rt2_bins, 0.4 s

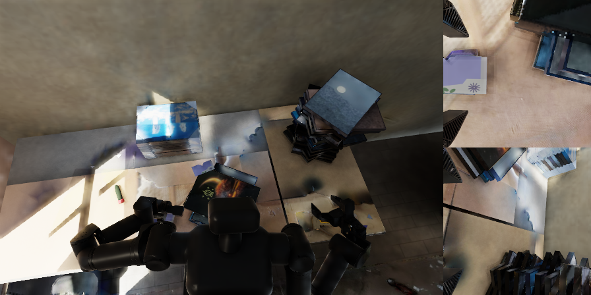R 264 -450 306, 75 30 -59, 36 -93 -2, 103. L 215 311 79, -1 -10 -99, -99 14 0, 94. Camera -101 36 1538, 46 -1 -89, 1 -100 1

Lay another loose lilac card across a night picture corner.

0 128 128 128 128 128 128 0 128 127 128 128 128 128 22
